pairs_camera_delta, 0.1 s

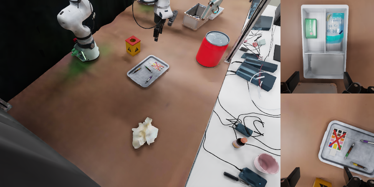R 124 -390 1040, 1 56 83, -38 77 -51, 87. L 735 -910 1489, 0 56 83, 73 57 -39, 86. Camera 868, 0 -56 -83

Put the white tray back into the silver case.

R: position x=+0 y=+0 z=+0 grip=+1 | L: position x=+0 y=+1 z=+1 rotation rx=-0.2 ry=-0.1 rz=+0.1 grip=-3
